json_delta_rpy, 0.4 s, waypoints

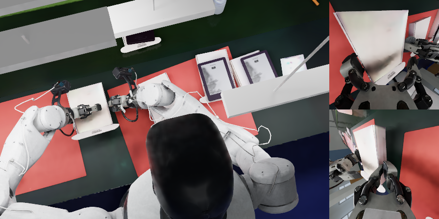R 428 159 86, 23 74 -64, 1 -66 -75, 0. L 420 248 104, 20 -47 -86, -8 -88 47, 120. Camera 41 49 1586, 20 -5 -98, -26 -97 0

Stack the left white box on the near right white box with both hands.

{"right": {"position": {"x": -2.2, "y": -41.8, "z": 6.0}, "rotation": {"roll": 1.3, "pitch": 0.0, "yaw": -1.0}}, "left": {"position": {"x": -2.8, "y": -51.8, "z": 2.1}, "rotation": {"roll": -0.4, "pitch": -0.4, "yaw": -1.9}, "grip": 0.98}}
